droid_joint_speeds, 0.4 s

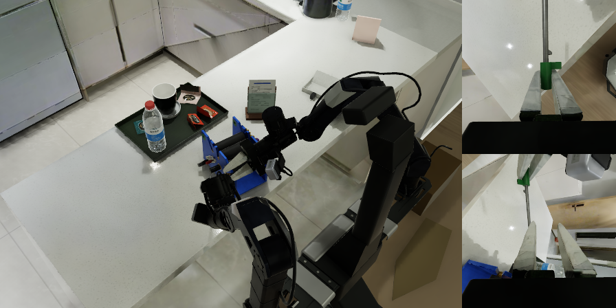R joints 49 126 -69 -38 24 -85, 313 144 210, 24 92 -30, 34 21 92, 29. L joints -21 83 -30 -2 8 36, 275 260 157, 58 -9 -81, -66 -62 -41, 15. Camera -235 649 1148, 48 -45 -75, -69 -73 0

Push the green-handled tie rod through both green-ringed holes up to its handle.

[0.01, 0.13, 0.05, -0.18, 0.01, -0.08, 0.71, 0.00, 0.00, 0.00, 0.00, 0.00, 0.00, 1.00]
